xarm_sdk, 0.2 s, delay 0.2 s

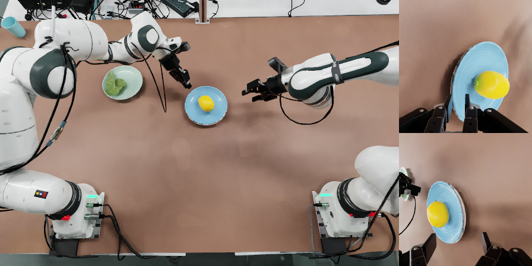R 425 -182 120, 7 69 -72, -5 -72 -69, 71. L 513 86 76, -40 -50 -77, -52 -57 64, 22. Camera -108 19 1021, 38 1 -93, -1 -100 -2
right.set_servo_cartesian([424.8, -182.2, 119.8, -136.2, -0.8, -4.7])
right.set_gripper_position(679)
left.set_servo_cartesian([512.8, 86.0, 76.4, 140.4, -1.8, -40.5])
left.set_gripper_position(214)

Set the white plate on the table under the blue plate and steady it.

right.set_gripper_position(671)
left.set_servo_cartesian([540.5, 121.7, 128.2, 140.0, -1.1, -41.4])
left.set_gripper_position(533)
